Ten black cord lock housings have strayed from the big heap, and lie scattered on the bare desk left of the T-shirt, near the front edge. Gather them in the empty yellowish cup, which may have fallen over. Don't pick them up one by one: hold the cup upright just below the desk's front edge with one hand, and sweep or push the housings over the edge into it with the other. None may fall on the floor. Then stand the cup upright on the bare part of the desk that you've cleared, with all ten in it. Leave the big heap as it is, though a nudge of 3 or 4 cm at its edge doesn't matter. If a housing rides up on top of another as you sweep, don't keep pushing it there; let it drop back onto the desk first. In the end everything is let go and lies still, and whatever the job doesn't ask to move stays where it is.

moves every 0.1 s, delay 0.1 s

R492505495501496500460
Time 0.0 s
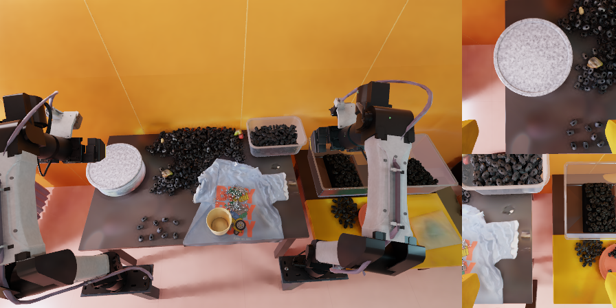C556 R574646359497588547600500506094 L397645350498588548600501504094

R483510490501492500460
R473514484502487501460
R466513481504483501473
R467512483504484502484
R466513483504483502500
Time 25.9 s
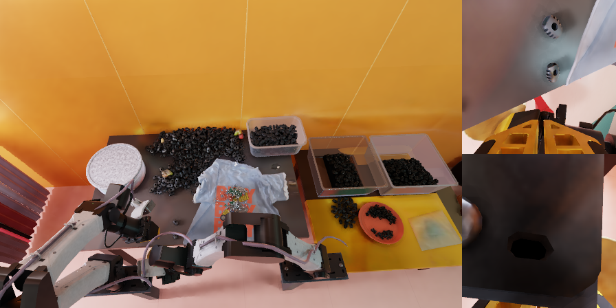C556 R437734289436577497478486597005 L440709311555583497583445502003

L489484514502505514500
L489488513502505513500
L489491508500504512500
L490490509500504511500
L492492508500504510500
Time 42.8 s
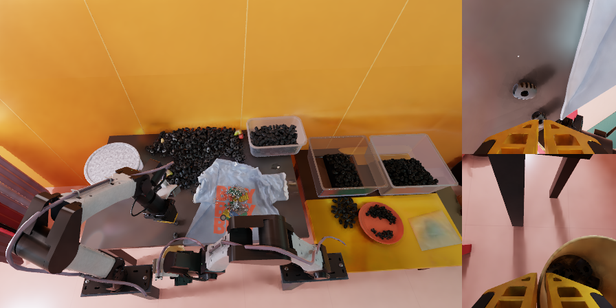C556 R448739291439579507494486599005 L453714326543588478585453478003

R493481499500502505496 L530506519499519477500
R493481498500502505496 L523511514501514481500
R493482498500501505496 L516517509501510485500
R493484498500501504496 L509515503501505489500
R496491499 L505512502501503492500
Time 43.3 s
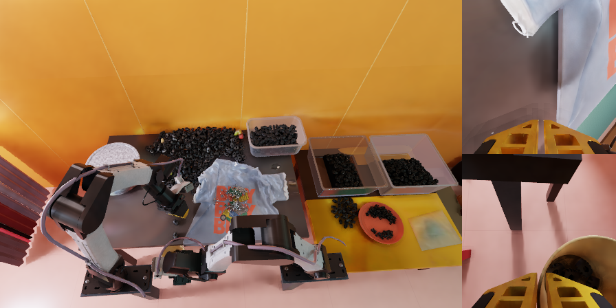C556 R447735291437577509497486599005 L460721331551580468572440466003

R498497499 L502505493501504493500
L498503484499506495500
L496503474498507495500
L495502469498508495500
L492502466499506496500
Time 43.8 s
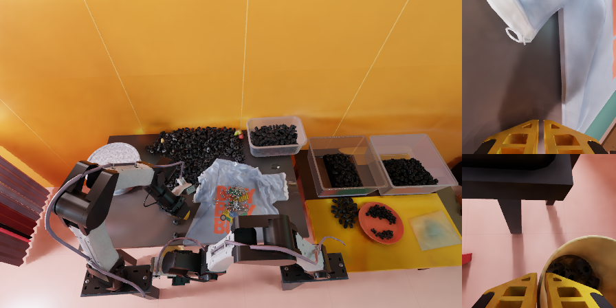C556 R447734290436576509497486599005 L460722329553578467568437462002

L491503466500505498500
L490502467500503499500
L490502469
L490503471500501499500
L490503472500499499500
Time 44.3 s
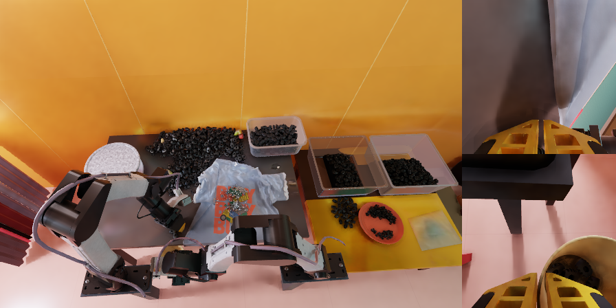C556 R447734290436577509497486599005 L457722318553577465566436461002

L491502474500496499500
L492503474499493499500
L493502478499490500500
L494502479498488500500
L494503479497487500500
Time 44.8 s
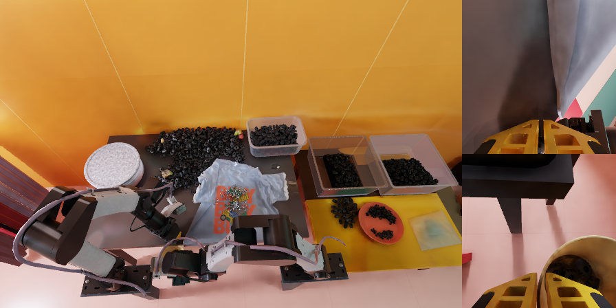C556 R447734290436577509497486599005 L455722311557577472569437464002

L495503480496486500500
L496503484496490500500
L497503487496494500500
L499503490497497500500
L499503490
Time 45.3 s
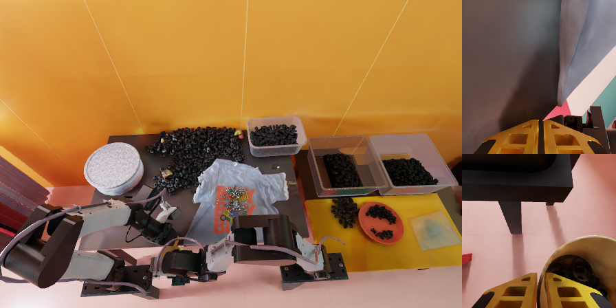C556 R447734290436576509497486599005 L454722308559577477573437473002

L498491491
L497478493499499500500
L495474501502495506500
L495474515506491510500
L492480518506487515500
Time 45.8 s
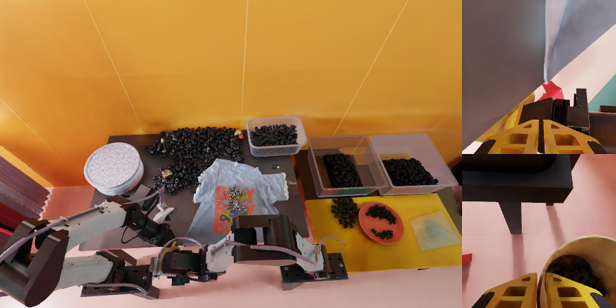C556 R447734290436576509497486599005 L453714307555581479577441476002

L489486517504486517500
L490492513503488514500
L491494512503489513500
L492495509503490511500
L493493510503491510500
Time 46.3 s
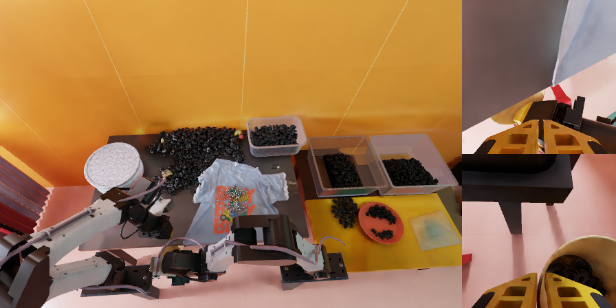C556 R447734290436576509497486599005 L449710311541590487589458486002

L493493509503492509500
L495495507503494506500
L495496507503494506500
L494495506503494507500
L495493507503494507500
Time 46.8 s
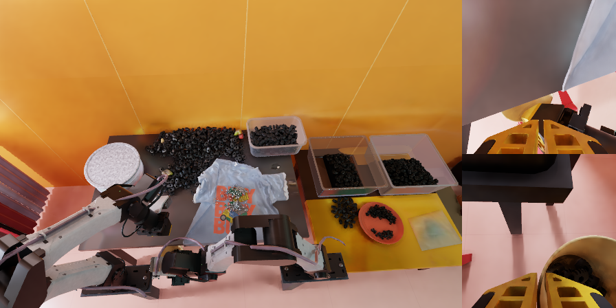C556 R447734290436576509497486599005 L447708313532594492594468492002

L497495506503496504500
L498497504502497502500
L498499502
hold
hold
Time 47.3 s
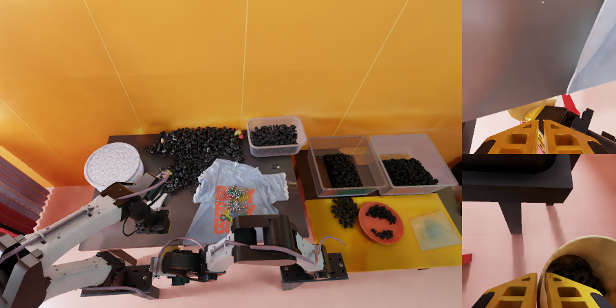C556 R447734290436576509497486599005 L446707314528596494596472495002

hold
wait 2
R507500492500499500496 L491494504502499501500
R514499484500498500496 L481490507504498503500
R518492480499497500496 L471485512507498505500
R521484483 L465483516509499506500
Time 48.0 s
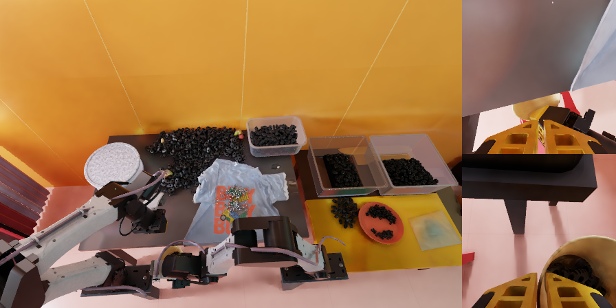C556 R448734286436576507494486599005 L442704315526596497597474499002

R519480489 L466485516508500507500
R517474496498501499496 L465485516508501508540
R515471500498502497496 L463485515508502508540
R512466503497502498496 L462483515509502508540
R505461502497502500496 L461483515509502508540
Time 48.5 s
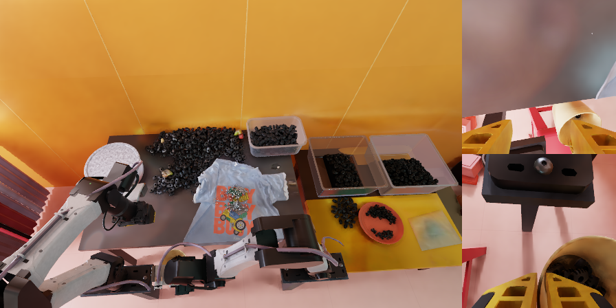C556 R453721283437578505492487599005 L427697321518598507598482503054

R499455501496502502496 L461483514508502509540
R496453501496502503496 L462484514507502509521
R493452506495501503496 L462483514507503509506
R491454510495501503496 L461483513507503509500
R491459512495501502496 L463485511506503509500
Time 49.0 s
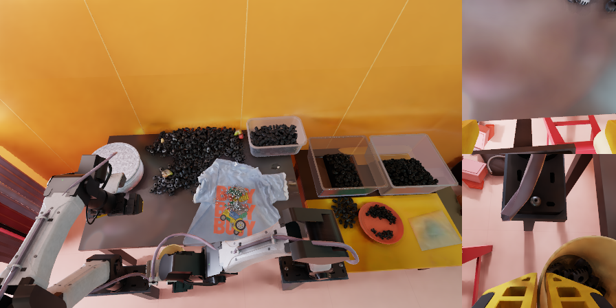C556 R452704283438578504493490599005 L412689327507598518599491507094

R485473522497501502496 L470489509504503507500
R479486530498500502496 L475491507503503506500
R478497536 L479493507502503505500
R479510537499499498496 L486496505501503504500
R480517536499498496496 L493500503500503502500
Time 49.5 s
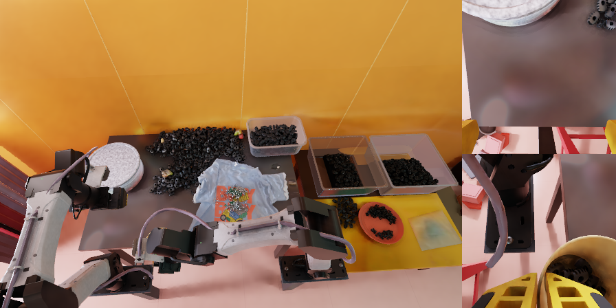C556 R443693294434575504497491600005 L402684329500597524600498507094

R479516534499497496496 L496502502499503501500
R478515535499497497496 L497502502
R479514533498497498496 L497502502
R482516529498497497496 L497501501
R488516522498497497496 L498501501
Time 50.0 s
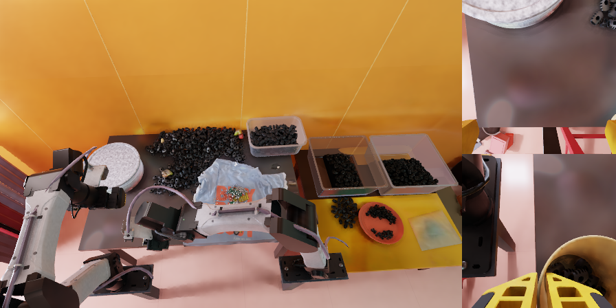C556 R434695308435576504496491600005 L401685329500597523600499506094

R493521513498497498496
R498525507498498498496
R499528505498498498496
R501529505498499497496
R504529505498499496496
